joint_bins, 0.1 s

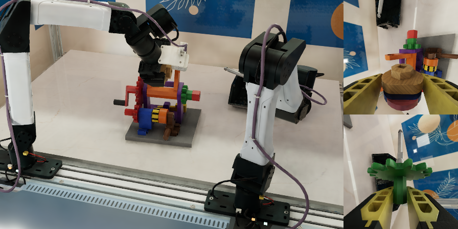R joints -20 88 27 46 -46 -82, 382 -312 145, 87 45 -19, 31 -20 93, 22. L joints -59 95 84 -46 -26 40, 278 -13 207, 63 -18 -76, -78 -6 -63, 68. Camera -816 -344 756, 82 23 -52, 27 -96 0

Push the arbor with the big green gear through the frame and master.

132 132 126 143 123 126 0 129 129 130 126 130 127 73
